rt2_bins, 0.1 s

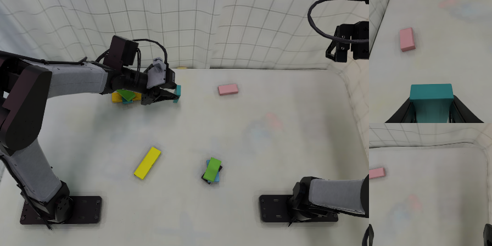R 271 -359 320, 46 -1 -89, -3 -100 -1, 98. L 320 19 93, 6 -86 -51, -99 2 -14, 30. Camera -91 4 738, 43 -2 -90, -1 -100 2

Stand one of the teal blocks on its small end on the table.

0 128 128 128 128 128 128 0 130 128 123 123 130 129 255
